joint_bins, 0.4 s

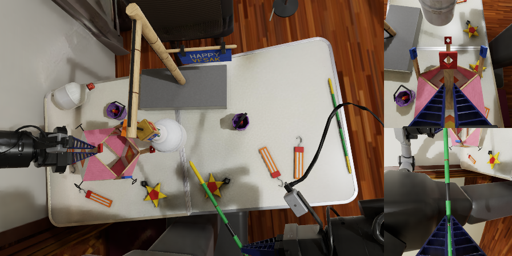R joints 41 -71 -29 -120 -150 93 -105, 91 -217 388, -14 96 -24, 5 -24 -97, 7. L joints -25 93 -25 -117 -60 -60 -30, 294 211 290, 0 -61 -79, -99 -10 8, 14. Camera 284 -201 903, 11 19 -98, 0 -98 -19

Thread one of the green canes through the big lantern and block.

140 125 124 123 120 130 118 0 117 122 121 121 108 131 110 0
